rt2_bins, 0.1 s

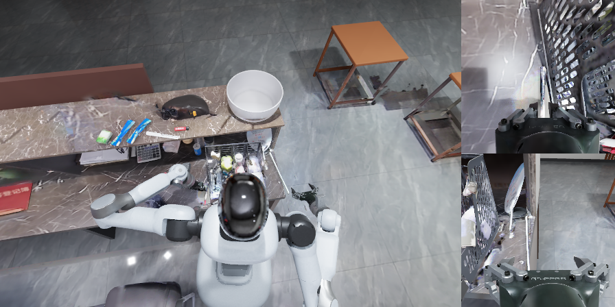R 306 -351 155, 79 20 -58, 25 -97 1, 102. L 298 208 41, 6 -35 -94, -3 -94 35, 18. Camera -173 28 1382, 48 2 -88, 4 -100 0

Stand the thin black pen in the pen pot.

0 128 128 128 128 128 128 0 128 128 128 128 128 128 210
